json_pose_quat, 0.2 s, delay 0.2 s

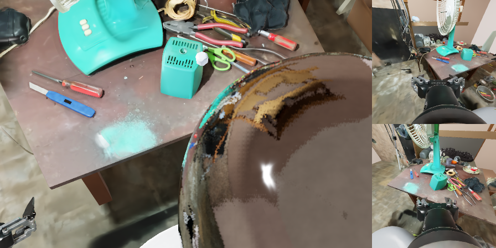R 381 -121 96, 65 35 -67, 49 -87 2, 75. L 304 337 121, 80 -21 -56, -24 -97 1, 103. Camera -3 73 951, 40 -10 -91, -25 -97 0
{"right": {"position": [0.381, -0.121, 0.096], "rotation": [0.094, -0.884, -0.234, -0.393], "gripper": 0.075}, "left": {"position": [0.304, 0.337, 0.121], "rotation": [0.063, 0.878, -0.104, 0.463], "gripper": 0.103}}

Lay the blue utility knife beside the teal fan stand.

{"right": {"position": [0.402, -0.073, 0.093], "rotation": [0.102, -0.881, -0.262, -0.382], "gripper": 0.065}}
